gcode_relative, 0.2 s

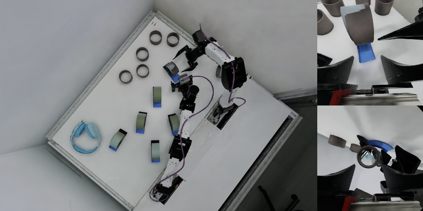R 394 -355 97, 36 57 -74, -93 26 -26, 91. L 343 -292 26, 83 -44 -34, -46 -89 1, 91. Camera 292 -6 1184, 4 -6 -100, -78 -62 1

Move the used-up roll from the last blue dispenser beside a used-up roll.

T1 G91 G1 X0.0 Y0.0 Z0.0 A0.0 B0.0 C0.0 S91.5
T2 G91 G1 X0.0 Y0.0 Z0.0 A0.0 B0.0 C0.0 S91.4
